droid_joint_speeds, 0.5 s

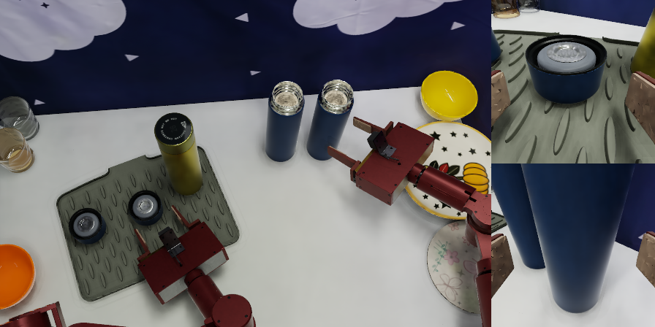R joints 122 -75 -102 -54 95 54 -86, 554 -182 102, 55 79 -26, 82 -57 0, 74. L joints 60 110 154 56 53 -102 82, 369 164 32, 72 61 -31, 65 -76 0, 74. Camera 80 -32 962, 42 4 -91, 9 -100 0

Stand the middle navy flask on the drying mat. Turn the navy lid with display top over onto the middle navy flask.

[0.10, -0.10, -0.04, 0.14, -0.04, -0.06, -0.03, 0.00, 0.03, -0.07, -0.18, 0.01, 0.10, 0.16, 0.05, 0.00]
